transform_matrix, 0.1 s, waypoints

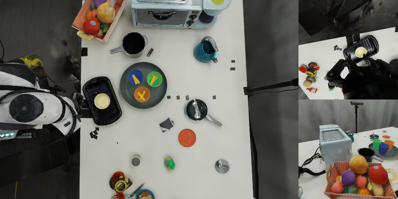R 384 -82 186, 0 0 -100, 46 89 0, 50. Camera 657 -183 938, 3 7 -100, 95 -32 0
matrix: -0.888 0.460 -0.002 0.384 0.460 0.888 -0.001 -0.082 0.001 -0.002 -1.000 0.186; gripper: 0.050

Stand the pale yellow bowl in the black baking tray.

done
